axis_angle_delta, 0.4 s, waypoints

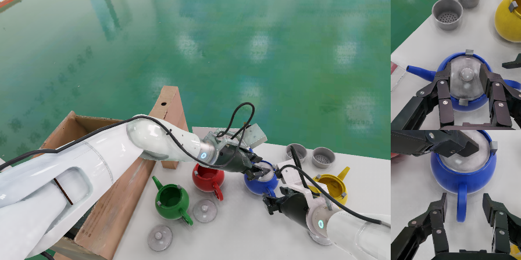R 548 -11 68, 53 36 -77, 55 -83 -1, 49. L 609 33 108, 43 -54 -72, -78 -62 0, 39. Camera 204 34 734, 60 29 -75, 30 -95 -13

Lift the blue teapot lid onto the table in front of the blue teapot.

right position: -0.1 0.2 -0.1; rotation: -0.35 -0.91 -0.22 0.5; gripper: 0.0
left position: -0.1 -0.3 -0.2; rotation: -0.87 0.37 -0.32 0.1; gripper: 0.0
